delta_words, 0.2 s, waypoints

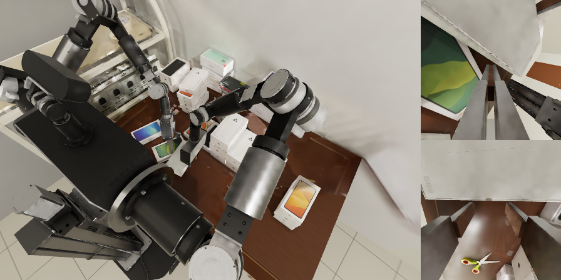R -80 846 418, -11 99 -9, 47 13 87, 44. L -187 849 475, 6 79 -61, 9 -61 -79, 0. Camera 918, 0 85 53, 100 0 0

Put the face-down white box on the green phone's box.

R left 19 up 1 away 19 cw 5 open 1 L left 10 up 1 away 27 cw 4
